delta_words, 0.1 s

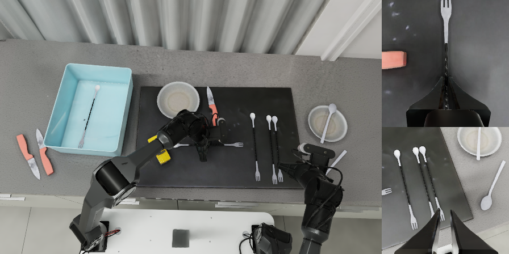R 359 791 192, 16 86 48, 95 1 -33, 14. L 91 900 300, 33 94 1, 2 1 -100, 3. Camera 921, 3 93 38, 100 -3 0

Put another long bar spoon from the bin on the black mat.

R right 0 open 1 L right 3 down 8 near 11 tipnear 2 cw 1 tipleft 1 open 12
